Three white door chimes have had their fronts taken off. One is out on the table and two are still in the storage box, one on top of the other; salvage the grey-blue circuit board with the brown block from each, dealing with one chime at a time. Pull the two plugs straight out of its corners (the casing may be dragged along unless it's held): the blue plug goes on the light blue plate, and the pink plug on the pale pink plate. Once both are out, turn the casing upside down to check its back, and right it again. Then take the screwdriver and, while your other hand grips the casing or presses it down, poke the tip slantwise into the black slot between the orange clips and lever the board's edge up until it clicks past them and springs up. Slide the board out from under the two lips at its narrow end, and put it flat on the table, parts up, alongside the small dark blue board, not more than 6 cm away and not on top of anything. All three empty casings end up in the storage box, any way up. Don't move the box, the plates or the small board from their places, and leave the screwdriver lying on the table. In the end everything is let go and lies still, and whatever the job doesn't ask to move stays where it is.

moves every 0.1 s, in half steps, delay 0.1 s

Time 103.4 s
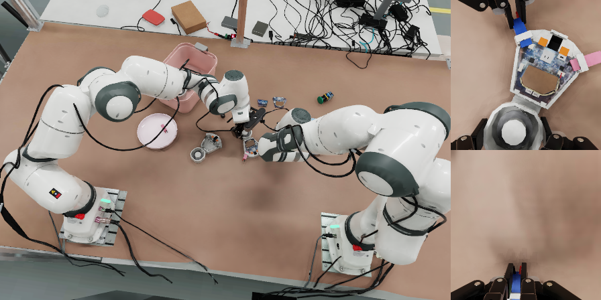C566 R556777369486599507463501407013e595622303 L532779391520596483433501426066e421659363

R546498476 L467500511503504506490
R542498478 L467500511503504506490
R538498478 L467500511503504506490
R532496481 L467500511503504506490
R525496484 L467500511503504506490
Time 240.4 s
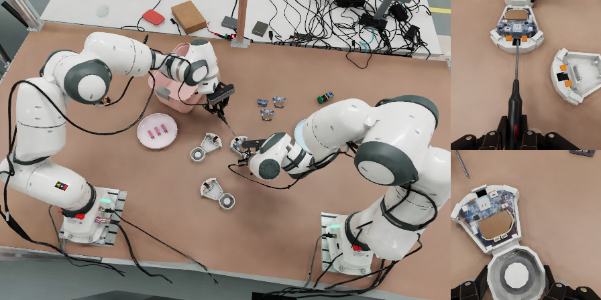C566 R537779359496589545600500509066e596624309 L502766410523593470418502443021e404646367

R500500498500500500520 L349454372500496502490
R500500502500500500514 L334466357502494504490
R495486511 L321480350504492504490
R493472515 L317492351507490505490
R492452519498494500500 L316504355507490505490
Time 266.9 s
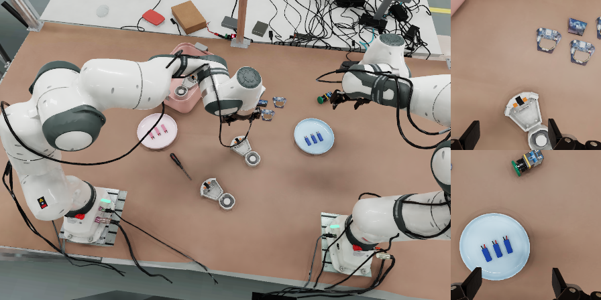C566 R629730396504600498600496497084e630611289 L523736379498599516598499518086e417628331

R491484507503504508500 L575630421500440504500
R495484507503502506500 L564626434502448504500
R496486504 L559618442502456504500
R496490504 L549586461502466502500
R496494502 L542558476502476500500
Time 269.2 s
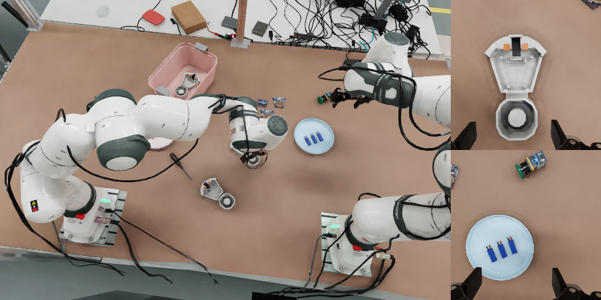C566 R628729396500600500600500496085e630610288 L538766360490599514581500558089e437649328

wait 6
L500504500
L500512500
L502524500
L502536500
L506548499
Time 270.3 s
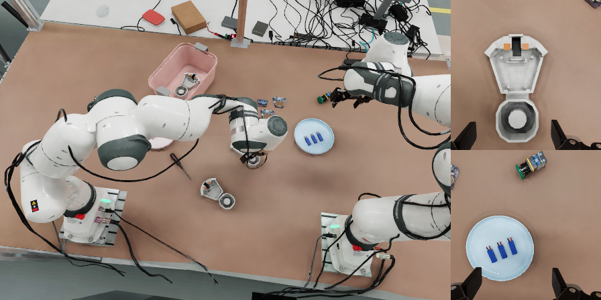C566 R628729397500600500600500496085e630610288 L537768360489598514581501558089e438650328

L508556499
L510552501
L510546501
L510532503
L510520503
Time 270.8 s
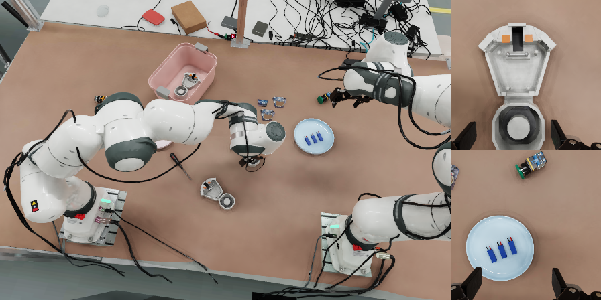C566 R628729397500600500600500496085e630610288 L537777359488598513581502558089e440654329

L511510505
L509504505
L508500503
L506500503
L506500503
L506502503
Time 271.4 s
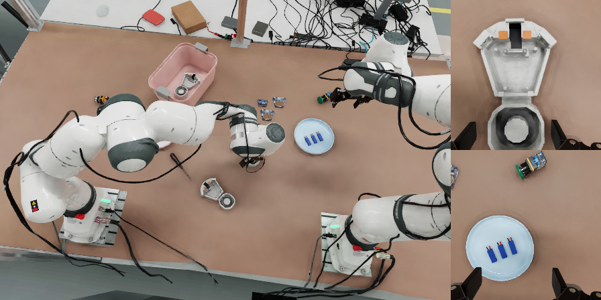C566 R628729397500600500600500496085e630610288 L537778359489598513581502558089e441655329

L504502504
hold
L498502502502500500460
L498500502502500502460
L498500500500500502460
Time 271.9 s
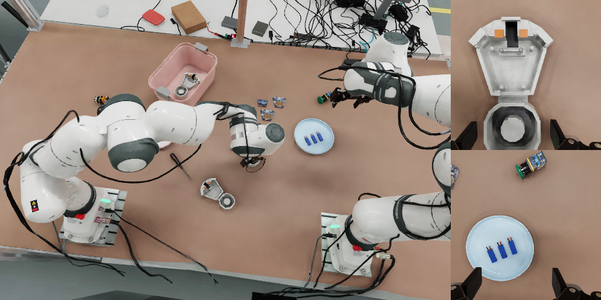C566 R628729397500600500600500496085e630610288 L538779360490599513581500558079e441656329

L498500498500500502460
L498498498500500500460
L498498498500500500460
L498498498500500500460
hold
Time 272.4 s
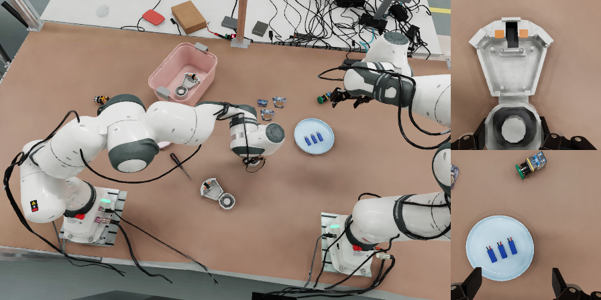C566 R628729397500600500600500496085e630610288 L538779360490599514581500558063e440655329

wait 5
L498488498
L498478498
L489448507500504500490
L481416516500506500490
L461378536500516502490
L438350550498524504490
L412338569498534504490
L395336580496540504490
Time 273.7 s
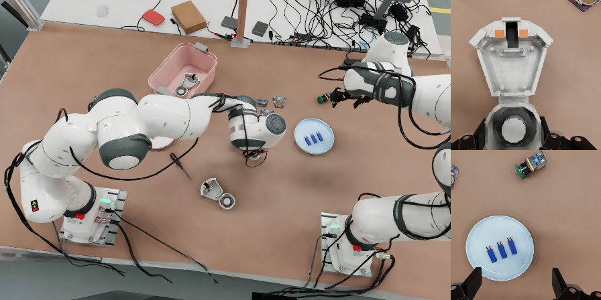C566 R628729397500600500600500496085e630610288 L538765365492598516585498553063e436648329

L378354588496548504490
L368374589496552504490
L360406594496558504490
L359430598496562502490
L359458604496564500490
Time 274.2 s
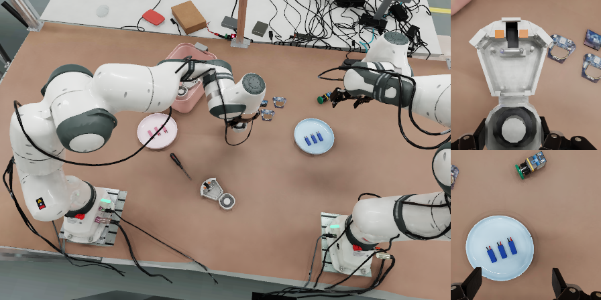C566 R628729397500600500600500496085e630610288 L519740386494598518596500528063e419630333

L360474608496562498490
L361484608494560499490
L365486605494556499490
L369482607496552498490
L373480606496550496490
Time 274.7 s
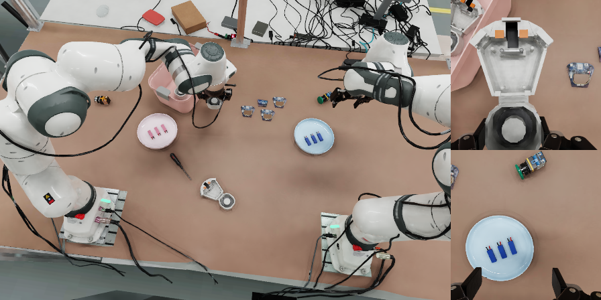C566 R628729397500600500600500496085e630610288 L493737412499598518600502492063e404622337

L376476608498548496490
L376476610498546496490
L378476612500544496490
L380478612500542496490
L399496600500538496490
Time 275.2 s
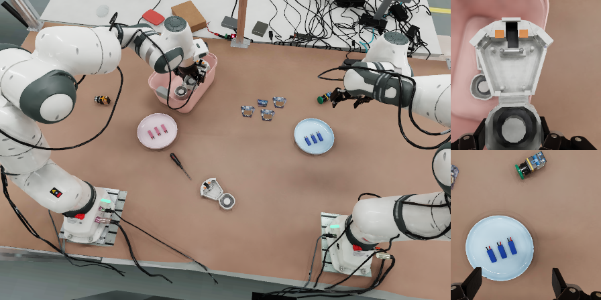C566 R628729397500600500600500496085e630610288 L468736436504599516594502466063e395621342

L416512588500534496490
L452548563499526494490
L480582546499520494490
L505614528497514494490
L513630515497510494490
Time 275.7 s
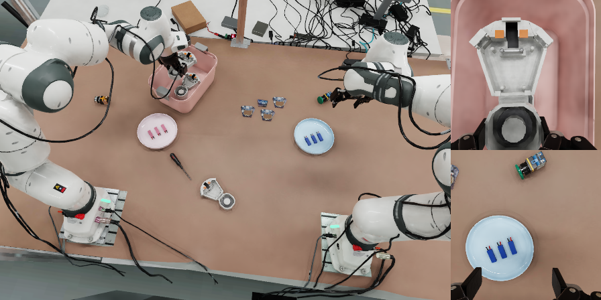C566 R628729397500600500600500496085e630610288 L452741449506599516588503452063e392623348

L515624511498508496490
L513610509500506496490
L509580511502506496490
L507558513502506498490
L505536514502506498490
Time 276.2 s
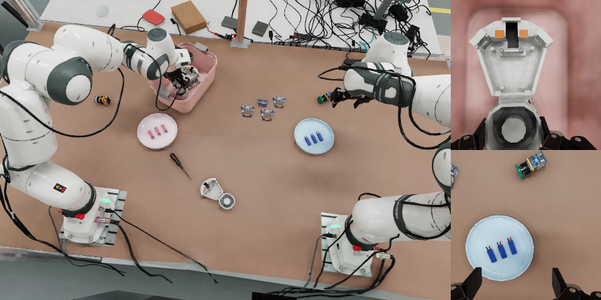C566 R628729397500600500600500496085e630610288 L453764449507599514587500451063e396631358

L505526514502506500490
L507518515504506500490
L508514517504506500490
L508512517504506500490
L507510515504506500490
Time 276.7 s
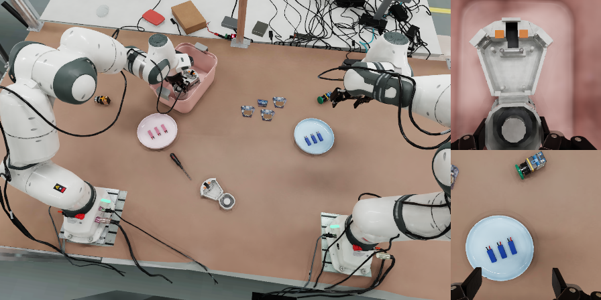C566 R628729397500600500600500496085e630610288 L453769448508599514587500451063e397634360

L506506518502506500490
L506502518502506500490
L506500518502506500490
L506500518502506500490
L506500518502506500490
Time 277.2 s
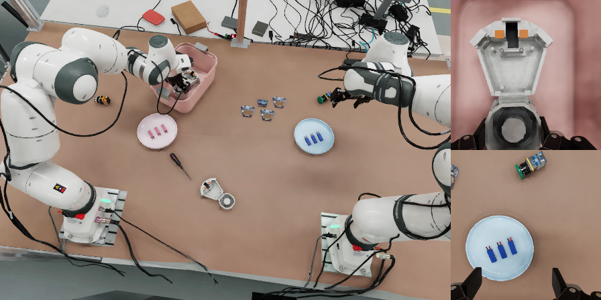C566 R628729397500600500600500496085e630610288 L453770448508599514587500451063e397635361

L505500514502506500490
L503502510
L501502506
hold
hold
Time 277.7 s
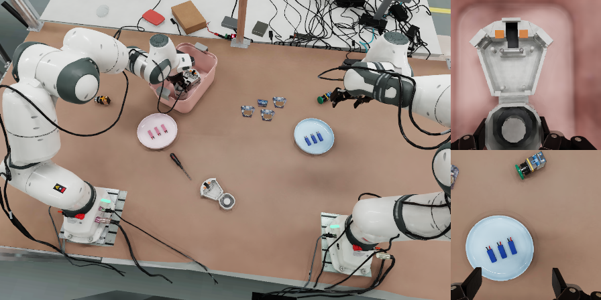C566 R628729397500600500600500496085e630610288 L454770450508599515586500449063e398636361

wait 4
L502498496
L502498496
L502498496
L502498496
L502498496
hold
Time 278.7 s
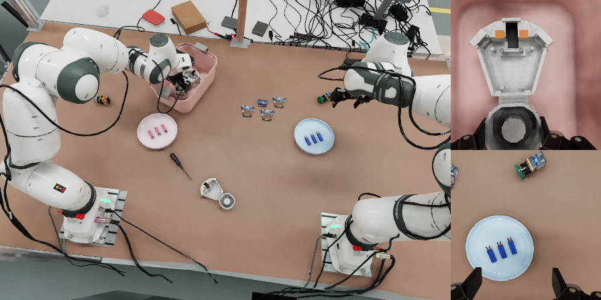C566 R628729397500600500600500496085e630610288 L454770451508599515586501449063e398636362

hold
hold
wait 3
L498498498500500500519
L498498498500500500519
L498498498500500500519
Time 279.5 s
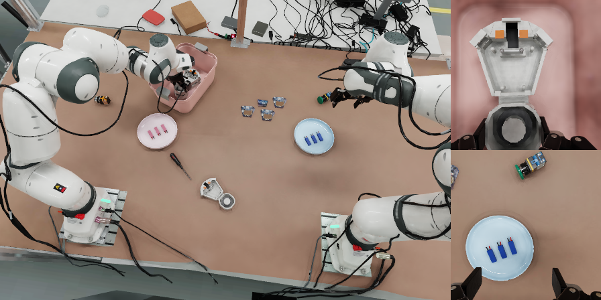C566 R628729397500600500600500496085e630610288 L454770451508599515586500449066e397636362

L498498498500500500512
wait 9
L498488496
L500476498
L500446498
L498420496
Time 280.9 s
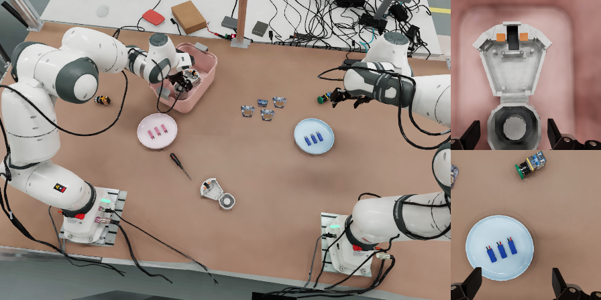C566 R628729397500600500600500496085e630610288 L454769451509598515586500449082e397634361

L497390494
L497368492
L508364479498496500500
L521368468498494500500
L547396441498484498500
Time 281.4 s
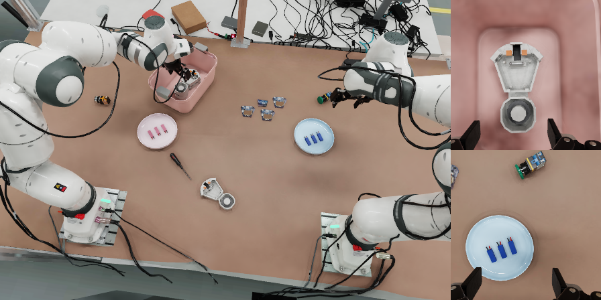C566 R628729397500600500600500496085e630610288 L454750451508598516586501448082e393627354

L571422419498476498500
L596460390496468498500
L611486373496462498500
L614504363498458500500
L609510359498456500500
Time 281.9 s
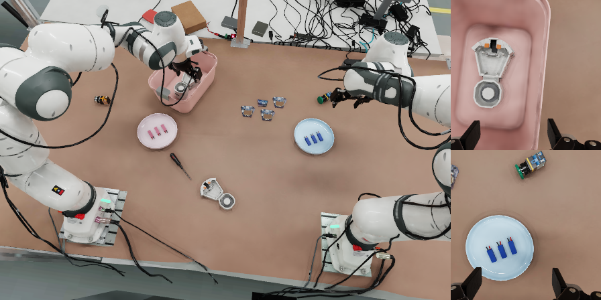C566 R628729397500600500600500496085e630610288 L469735434507598516592500461082e394620341

L601508356500456500500
L595502354500456500500
L586498351500456502500
L580494350500454502500
L574494346500454502500
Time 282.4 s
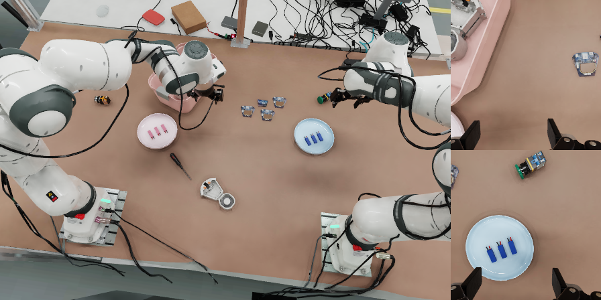C566 R628729397500600500600500496085e630610288 L489737405502599517599500486082e399619333

L568494343500454500500
L559496340502454500500
L553496338502454500500
L545500337502456500500
L541504335502458500500
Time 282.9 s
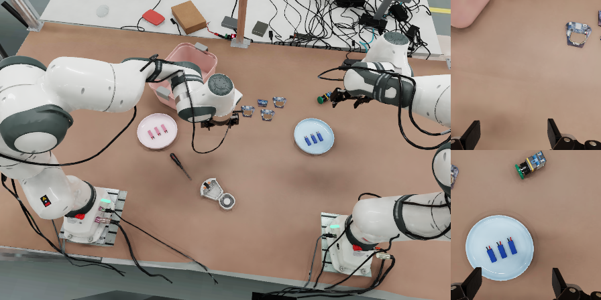C566 R628729397500600500600500496085e630610288 L502737374498599516599500513082e402618325

L533520336502460500500
L527532337502464502500
L519554343500470502507
L518574350500476502507
L517598358500482500507
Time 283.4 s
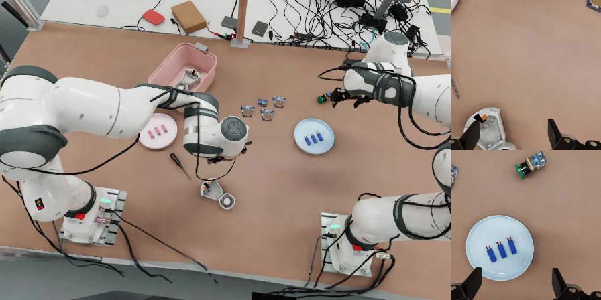C566 R628729397500600500600500496085e630610288 L506741341494599516595500532086e406618318

L519618362500486500500
L520624376498490498500
L522620387498492498500
L522596418498494498500
L522574440498494498500
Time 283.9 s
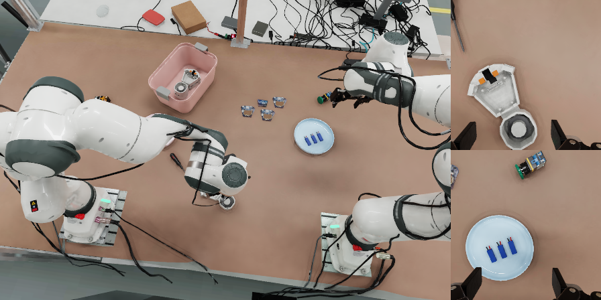C566 R628729397500600500600500496085e630610288 L506758317493598516593501537089e413622315

L523544468500494498500
L525524486500494498500
L527514493500494498500e521518510
L528512495500494496500
L528512495500494496500
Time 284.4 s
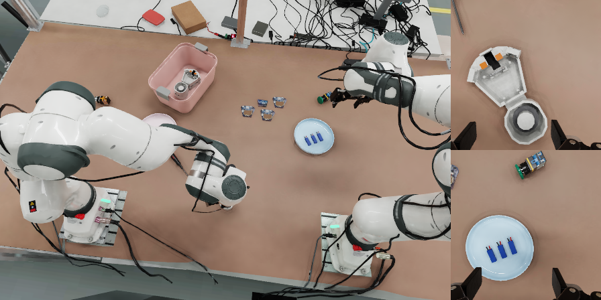C566 R628729397500600500600500496085e630610288 L505764312492598516593502537089e418624315

L526512496500494498500
L524514494
L520514494
L512512495
L506506497
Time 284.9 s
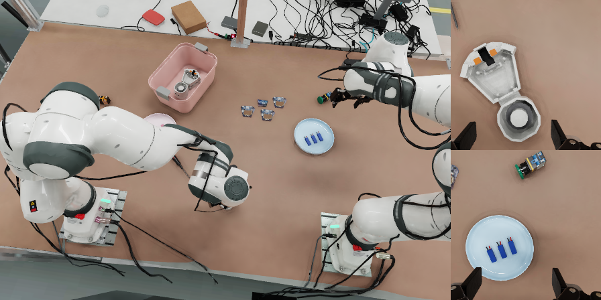C566 R628729397500600500600500496085e630610288 L508765311493599516592500539089e419626315

hold
L496494502
L494492503
L494492503
L492492503
L492492503
L494492503
L494492503
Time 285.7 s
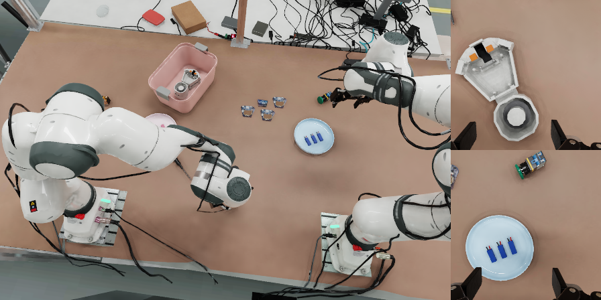C566 R628729397500600500600500496085e630610288 L509767311493599515592501539089e421627316

L496492502
L496492502
L496496500
L496498500
L494502499
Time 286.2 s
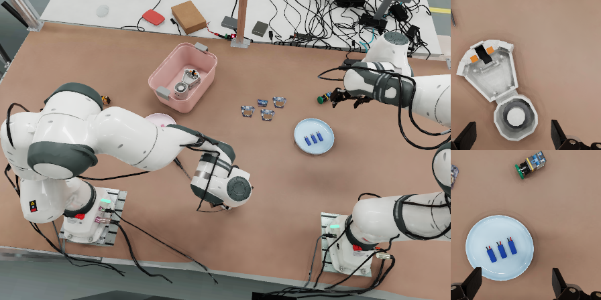C566 R628729397500600500600500496085e630610288 L509766311493598516592500539089e420627316

L494502499
L494502499
L496502498
hold
hold
hold
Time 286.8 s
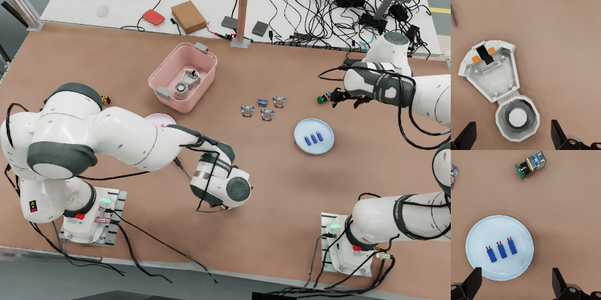C566 R628729397500600500600500496085e630610288 L508766311492598516592501539089e420627316

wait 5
L502508500
L502514500
L502528500
L504540502500498498500
L508554503
L510568503
L512570503
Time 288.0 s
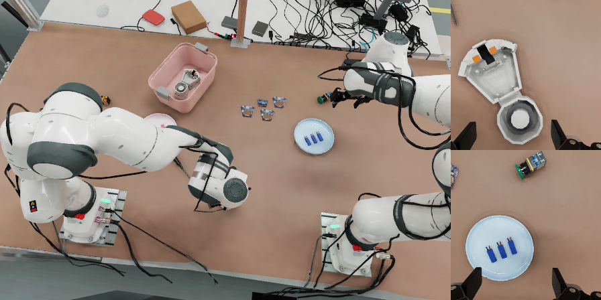C566 R628729397500600500600500496085e630610288 L507768311493598516592500539089e421627316

L514570501
L514558501
L518546500
L520532500
L520524502
